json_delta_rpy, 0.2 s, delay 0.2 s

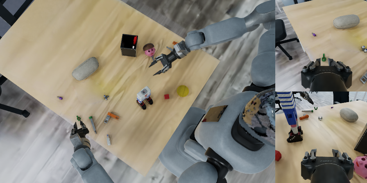R 437 -136 49, 40 70 -59, 87 -50 0, 53. L 606 341 57, 61 -35 -71, -51 -86 -1, 26. Camera 251 250 1356, 14 -18 -97, -82 -57 -1

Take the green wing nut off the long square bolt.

{"right": {"grip": 0.53}, "left": {"position": {"x": 7.1, "y": -6.7, "z": -9.9}, "rotation": {"roll": -0.4, "pitch": 0.4, "yaw": 0.3}, "grip": 0.24}}
